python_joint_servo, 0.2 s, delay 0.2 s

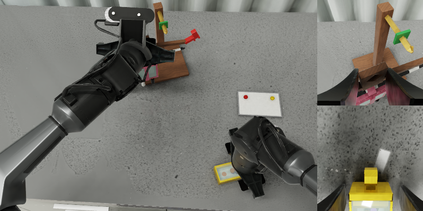R joints 36 86 -53 -6 64 114, 203 -161 19, 2 -10 -100, -96 -29 1, 57. L joints -41 94 -90 36 49 -47, 412 78 208, 78 -6 -63, -8 -100 0, 29. Camera -1 -5 715, 46 7 -88, 6 -100 -4
right.servo_j([0.622, 1.501, -0.918, -0.099, 1.120, 1.992])
right.gripper.move(0.057)
left.servo_j([-0.715, 1.642, -1.574, 0.624, 0.848, -0.824])
left.gripper.move(0.029)

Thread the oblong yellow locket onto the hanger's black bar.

right.servo_j([0.624, 1.496, -0.909, -0.098, 1.104, 1.995])
right.gripper.move(0.017)
left.gripper.move(0.000)
